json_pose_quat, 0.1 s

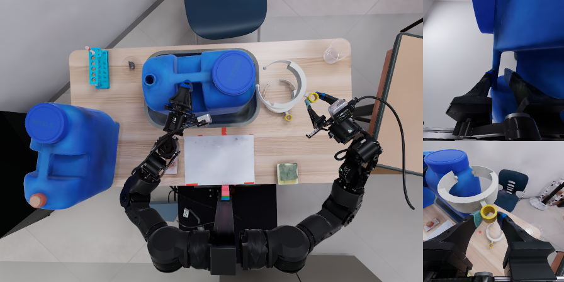R 400 -251 393, 75 55 -38, 59 -81 -1, 28. L 455 100 394, 95 -32 -3, -3 -1 -100, 16. Camera 304 0 1214, -2 5 -100, -3 -100 -4
{"right": {"position": [0.400, -0.251, 0.393], "rotation": [0.175, -0.789, -0.256, -0.530], "gripper": 0.028}, "left": {"position": [0.455, 0.100, 0.394], "rotation": [0.400, -0.426, 0.577, -0.570], "gripper": 0.016}}

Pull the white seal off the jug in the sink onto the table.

{"right": {"position": [0.396, -0.270, 0.381], "rotation": [0.154, -0.797, -0.229, -0.537], "gripper": 0.000}, "left": {"position": [0.454, 0.099, 0.387], "rotation": [0.392, -0.430, 0.585, -0.566], "gripper": 0.000}}
